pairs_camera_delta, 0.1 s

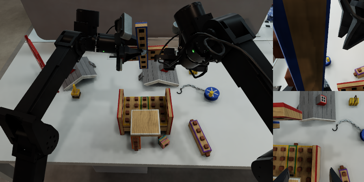R 127 -77 602, -9 8 99, 100 3 9, 47. L 23 -135 625, 98 6 19, 2 92 -39, 27. Camera 701, -3 -64 -77

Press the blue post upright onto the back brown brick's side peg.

R: position x=+0 y=+1 z=+8 rotation rx=+0.8 ry=+1.3 rz=+0.3 grip=-1 | L: position x=+2 y=+9 z=+15 rotation rx=-2.9 ry=+1.5 rz=+0.9 grip=-27
